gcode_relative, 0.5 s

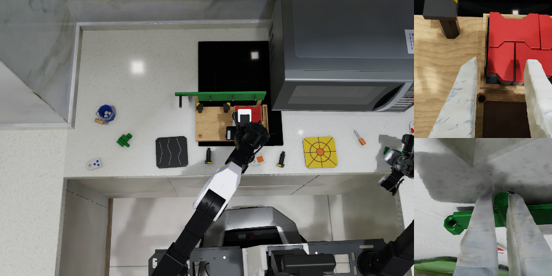R 345 -459 9, 30 -27 -92, 63 77 -2, 13. L 496 90 63, 82 -1 -58, -2 -100 -1, 31. Camera 59 219 1336, 28 -1 -96, -3 -100 0

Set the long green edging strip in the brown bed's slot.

T1 G91 G1 X-0.8 Y65.8 Z58.3 A5.3 B-10.1 C-17.6 S0.0
T2 G91 G1 X-17.7 Y91.7 Z1.0 A32.4 B12.6 C-13.6 S55.5
